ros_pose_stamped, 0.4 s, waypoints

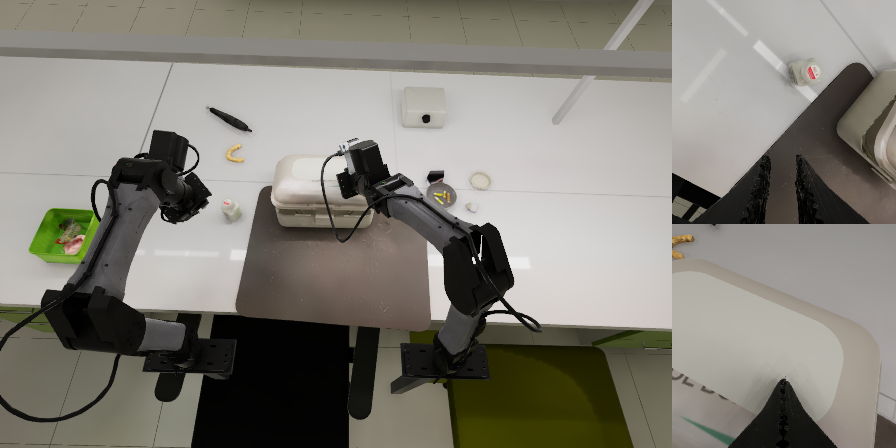R 437 -64 167, 67 30 -68, 43 -90 2, 0. L 300 287 215, 32 -3 -95, 63 -74 24, 19. Camera -145 -26 971, 47 -1 -88, 2 -100 2
right_pose: {position: {x: 0.4369, y: -0.0636, z: 0.1670}, orientation: {x: -0.892, y: -0.204, z: -0.394, w: 0.080}}
right_gripper: {position: 0.0000}
left_pose: {position: {x: 0.2996, y: 0.2868, z: 0.2149}, orientation: {x: 0.922, y: 0.351, z: 0.147, w: 0.073}}
left_gripper: {position: 0.0191}

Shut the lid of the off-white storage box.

right_pose: {position: {x: 0.4048, y: -0.0638, z: 0.1632}, orientation: {x: -0.898, y: -0.186, z: -0.391, w: 0.077}}
left_pose: {position: {x: 0.3001, y: 0.2872, z: 0.2148}, orientation: {x: 0.922, y: 0.352, z: 0.148, w: 0.072}}
left_gripper: {position: 0.0186}
